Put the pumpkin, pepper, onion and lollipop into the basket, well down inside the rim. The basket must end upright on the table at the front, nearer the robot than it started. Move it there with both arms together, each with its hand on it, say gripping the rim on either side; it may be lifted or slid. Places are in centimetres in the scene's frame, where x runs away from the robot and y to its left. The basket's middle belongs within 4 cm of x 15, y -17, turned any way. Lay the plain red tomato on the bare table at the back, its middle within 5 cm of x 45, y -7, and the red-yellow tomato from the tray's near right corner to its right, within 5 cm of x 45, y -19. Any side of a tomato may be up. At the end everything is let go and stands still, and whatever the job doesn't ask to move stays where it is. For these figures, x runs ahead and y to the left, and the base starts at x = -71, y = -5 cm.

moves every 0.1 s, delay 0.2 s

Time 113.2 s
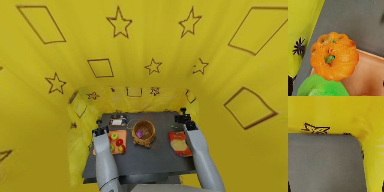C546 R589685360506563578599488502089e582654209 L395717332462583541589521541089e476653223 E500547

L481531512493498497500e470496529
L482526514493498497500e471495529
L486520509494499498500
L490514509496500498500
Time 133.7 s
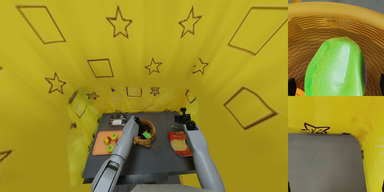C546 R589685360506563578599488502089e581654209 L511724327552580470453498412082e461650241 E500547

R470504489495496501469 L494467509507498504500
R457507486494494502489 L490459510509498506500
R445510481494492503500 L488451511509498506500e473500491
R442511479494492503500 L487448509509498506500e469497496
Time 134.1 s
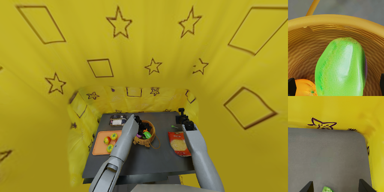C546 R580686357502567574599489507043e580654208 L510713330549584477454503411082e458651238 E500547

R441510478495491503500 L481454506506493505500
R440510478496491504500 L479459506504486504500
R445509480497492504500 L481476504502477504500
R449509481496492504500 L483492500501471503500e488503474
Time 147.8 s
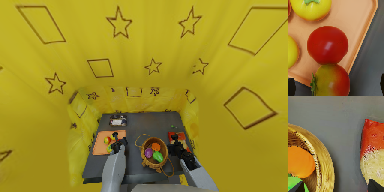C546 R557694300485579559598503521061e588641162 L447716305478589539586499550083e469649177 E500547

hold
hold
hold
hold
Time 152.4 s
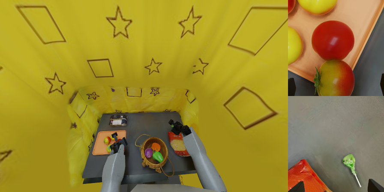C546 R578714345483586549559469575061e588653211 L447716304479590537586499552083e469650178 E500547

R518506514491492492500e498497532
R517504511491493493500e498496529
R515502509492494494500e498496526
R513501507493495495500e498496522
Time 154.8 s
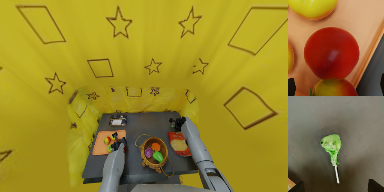C546 R590734355495597524539480590061e583650238 L443731310479591536586499552083e463652185 E500547

R498515507 L494515509
R498509505 L497509506
R498505504 L499505505
R498502502500499501460 L498501503501500501460
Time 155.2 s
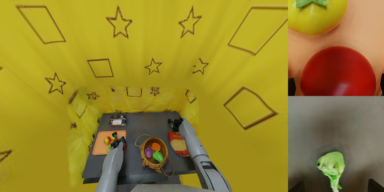C546 R589742357495597524539480590061e581649244 L440737313479591536585499552083e458653191 E500547

R498500501500499501460 L498499502501500501460e493499501
R499498501500500500460 L499499501501500501460e493498500
R500498501501500500472 L498499500500500501460
R500498501501500500475 L497499500500500500460
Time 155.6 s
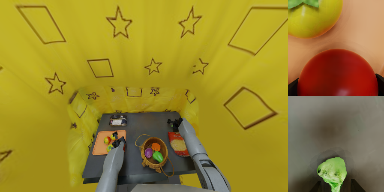C546 R589743358494597524539480590025e580648245 L441738314479591537586499552068e458653192 E500547

R500499500500500500475 L498498500500500500460
R500499500500500500475
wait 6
R500490500 L500493500
R500480500 L500486500
R499462499 L500471502
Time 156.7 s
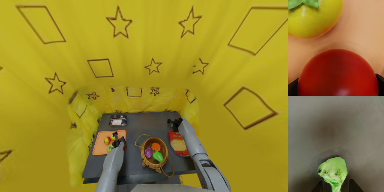C546 R588741359494597525538480590025e581649244 L440738314479591537586499552068e457653191 E500547

R500450497 L501462501
R491445486500498502490 L507454505501503500490
R480446477499496505490 L516452509502506499490
R466457463498495507490 L529459519503512498490
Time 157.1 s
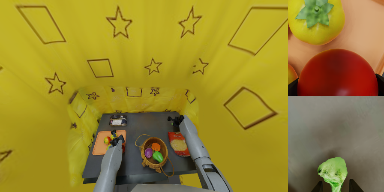C546 R585723357491597524538481590025e582651237 L439724315478590537586500551068e456653190 E500547

R456466455497494509490 L540466526505517498490
R451472450497494510490 L547477531505521499490e464498518
R449475450497494511490 L540481534506521501490e453497527
R449478451498494511490 L538488539506522501490e450495537
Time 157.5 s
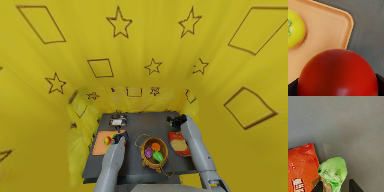C546 R570708342479596520532488594025e582653223 L456713322491589544595494531068e452652193 E500547

R450481452498494511490 L537493541507522501490
R450486451498494510490 L535501539507521502490
R449490451498495510490 L534507537508520503490
R449494451498495511490 L536513535509519502490e475491547
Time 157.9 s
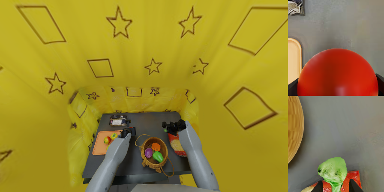C546 R551700324464592515525494597025e577654208 L473711336505585552600494500068e437651206 E500547

R450496452498495511490e493495461 L534514535510517502490e482490548
R452498453499495510490e496493462 L527516536509514503490
R455499454500495509490 L519518537508511504490
R464513461499496507490 L516520535506507502490
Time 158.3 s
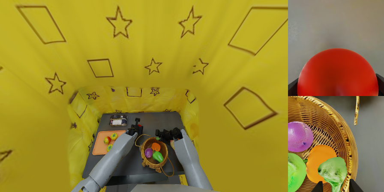C546 R529698305448585509518500598025e572653193 L490719346519580557596496473068e432649221 E500547

R464524468499496507490 L516521531504504500490
R473535481499498505490 L517523526
R485539492e500499500 L515523523
R493538498e506501507 L511519519
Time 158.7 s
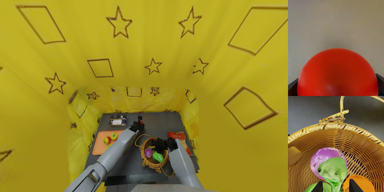C546 R516706293441580507513501599025e569651184 L493729358521577561595500467068e436648234 E500547

R497535500 L508515515
R499525503 L507509512
R498517502 L506505510
R500512500 L506503507
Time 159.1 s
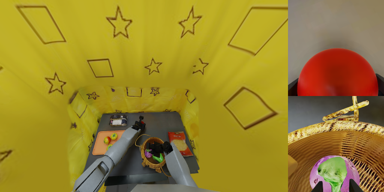C546 R513720293440580508514501599025e569652185 L495737363520577561595500468068e443648241 E500547

R499507500e506500504 L505502505
R500503500500499499520e507500503 L505499503501501500520
R500502499500499499520 L505497502501501500520
R503501500500500499519 L504498501501500500518
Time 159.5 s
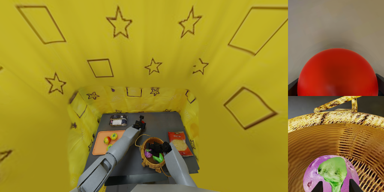C546 R512723293440580507513501599026e569652187 L496739365520577561595500468069e445648243 E500547

R502500500 L503498501
L504497501
L503498500
hold
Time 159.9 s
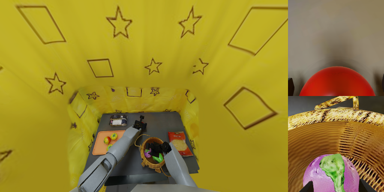C546 R513723293440580507513501599044e570652187 L497738365521576561594500467086e445648243 E500547

hold
hold
hold
hold
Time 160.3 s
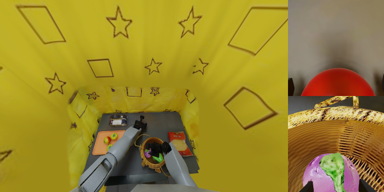C546 R513723293441580507513501599044e570652187 L497738365521576561594500467086e445648242 E500547

R501491500 L498491494
R503483499 L496484488
R506468500 L492472476
R508460498 L482466467498499500500
R516455498 L471464458496497501500
R524455498 L469464452495495501500
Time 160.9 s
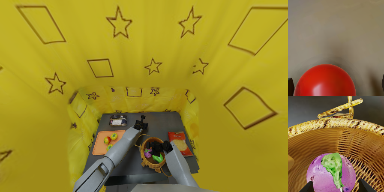C546 R514713293441580507513501599044e572652185 L498727359522576562594500467086e439648234 E500547

R539463496501501501500 L467468444494492500500
R548470493 L464473437492490499500
R556483490500500501540 L459481430489487500500
R556491490501499501540 L454486424488485500500e480490431
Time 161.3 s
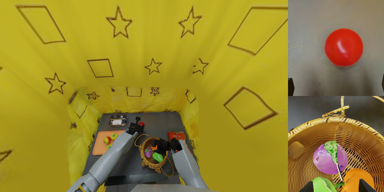C546 R528698293440580509515501599044e580650181 L485713343515579559597498478086e427648216 E500547

R547495492501499500533 L450493419487483500500e482486428
R538496492500499500514 L446499414487481500500e484483426
R523496494500499501505 L444508414487480501500e489482427
R515497496 L445514413486479501500e494480428
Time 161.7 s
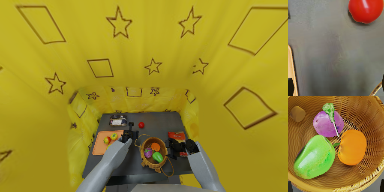C546 R548695290440580509514500599088e589648178 L471709323506585552600496496086e423646197 E500547

R506498497e511496498 L451517420488480501500e498481436
R501498498e509496499 L457518429489482501500e501482445
L470515447492487501500e502486460
L483511465495492501500e502490474
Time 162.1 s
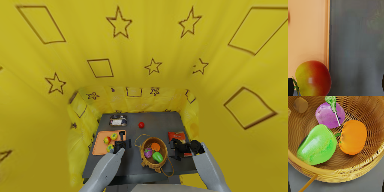C546 R552695289439579508513500599089e593647177 L454714300494591541598499517086e422642180 E500547

R498498500 L497504485498497499500
R498498500 L502499498
L501498501
L500498501
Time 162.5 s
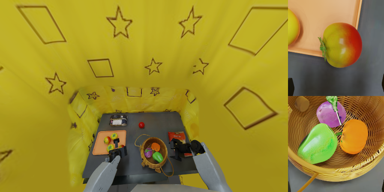C546 R552695289439579508513500599089e594647177 L450717291490593536597501524086e422639172 E500547

L501498501
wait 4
L500508504
L501518508
L499529514
L500536516
L498534515
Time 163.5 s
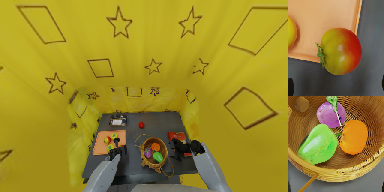C546 R552695289439579508513500599089e594647177 L450723294491592537597500525086e422640176 E500547

L496530514
L496522510
L499516508
L500510505
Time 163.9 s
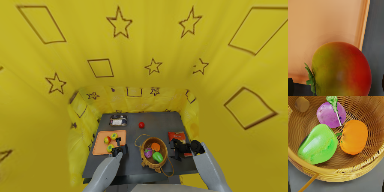C546 R552695289439579508513500599089e594647177 L449735299491593537597500525086e424643183 E500547

L500506503
L501503501500501500460
L500501500500501501460
L500500499500500501460
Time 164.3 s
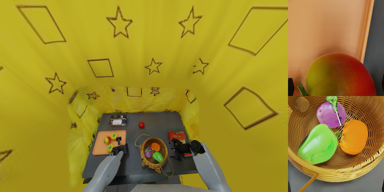C546 R552695289439579508513500599089e594647177 L449738301491592537597500525073e425644185 E500547

L500500499500500500460
L500500499500500500460
L500500499500500501460
hold
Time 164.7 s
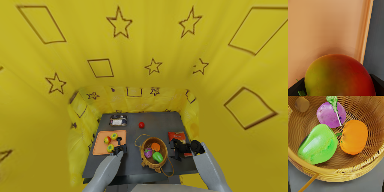C546 R552695289439579508513500599089e594647177 L449738301491592537597500524059e425645186 E500547

hold
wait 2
L501491496
L502482493
L506464486
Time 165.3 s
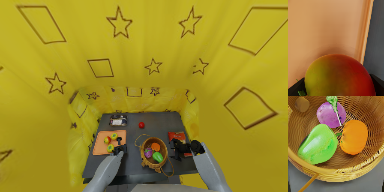C546 R552695289439579508513500599089e594647177 L449738301490592537597501525059e425644184 E500547

L507452481
L518447493500504499490
L527448505499507499490
L538453531501510499490
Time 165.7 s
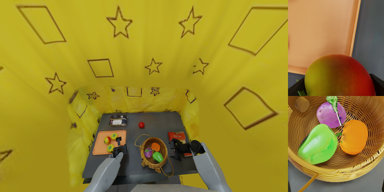C546 R552695289439579508513500599089e594647177 L453722295490592537597501524059e425643180 E500547

L546457548503512499490
L553464557506513498490
L551468557508512499490
L549478554508513499490
